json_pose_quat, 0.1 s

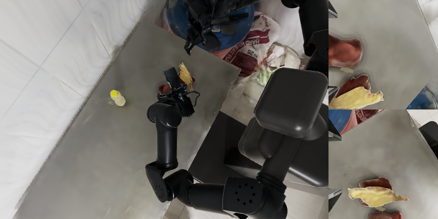R 392 -238 161, -15 9 -99, 53 85 0, 74. L 402 -16 120, 44 -31 -84, -58 -82 0, 98. Camera 282 245 1055, 10 -18 -98, -86 -50 0
{"right": {"position": [0.392, -0.238, 0.161], "rotation": [0.082, -0.277, -0.957, -0.023], "gripper": 0.074}, "left": {"position": [0.402, -0.016, 0.120], "rotation": [0.084, 0.915, -0.291, 0.268], "gripper": 0.098}}

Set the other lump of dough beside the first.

{"done": true}
